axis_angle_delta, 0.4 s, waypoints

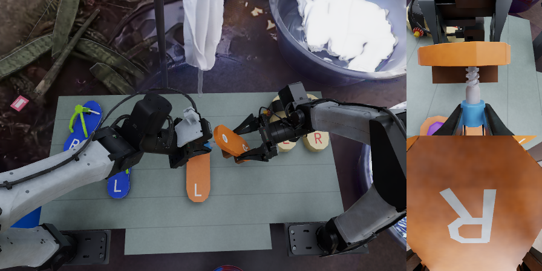R 244 -112 219, -21 93 -31, -97 -16 19, 70. L 229 -21 263, 3 -82 -57, -97 -16 18, 17. Camera 55 3 883, 31 -3 -95, -3 -100 2

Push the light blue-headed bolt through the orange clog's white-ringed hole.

right position: 0.0 0.1 0.3; rotation: 1.00 -0.06 0.00 1.0; gripper: 2.9
left position: 0.1 -0.1 0.2; rotation: -0.87 -0.49 0.00 0.8; gripper: 0.0
